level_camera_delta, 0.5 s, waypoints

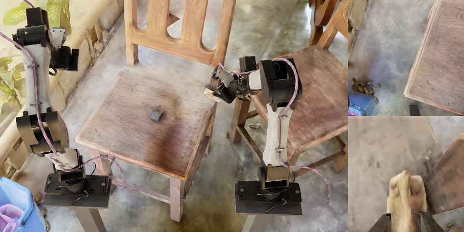R 167 1166 962, -59 70 41, 58 1 82, 21. L -351 884 836, 2 88 47, 100 0 -3, 90. Camera 1199, 0 81 59, 100 0 0

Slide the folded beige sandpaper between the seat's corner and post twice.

R527455469501499502501 L500500500
